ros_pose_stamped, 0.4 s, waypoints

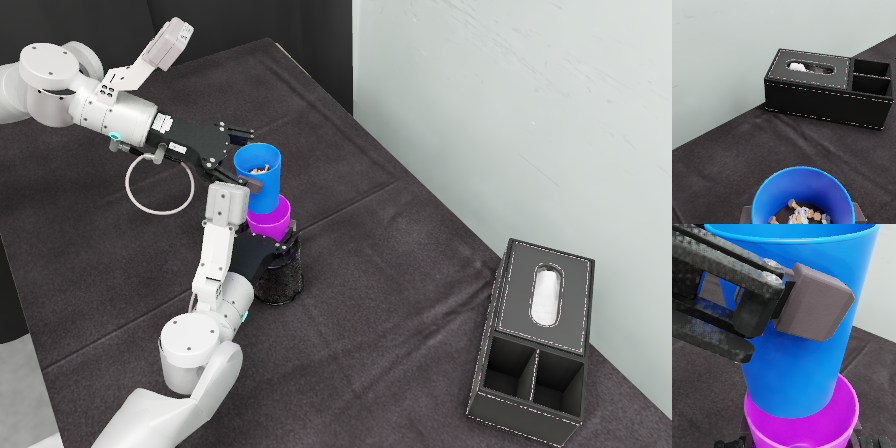R 504 27 147, 68 69 -24, 71 -70 0, 57. L 499 33 259, 74 -52 -44, -57 -82 1, 58. Camera 311 -484 773, 33 56 -76, 86 -51 0
right_pose: {position: {x: 0.5045, y: 0.0266, z: 0.1465}, orientation: {x: -0.727, y: -0.303, z: -0.568, w: 0.238}}
right_gripper: {position: 0.0574}
left_pose: {position: {x: 0.4989, y: 0.0327, z: 0.2585}, orientation: {x: 0.809, y: -0.251, z: 0.506, w: 0.162}}
left_gripper: {position: 0.0580}

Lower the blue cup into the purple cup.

right_pose: {position: {x: 0.5046, y: 0.0259, z: 0.1467}, orientation: {x: -0.729, y: -0.303, z: -0.566, w: 0.238}}
right_gripper: {position: 0.0404}
left_pose: {position: {x: 0.5034, y: 0.0207, z: 0.2625}, orientation: {x: 0.800, y: -0.272, z: 0.507, w: 0.171}}
left_gripper: {position: 0.0437}
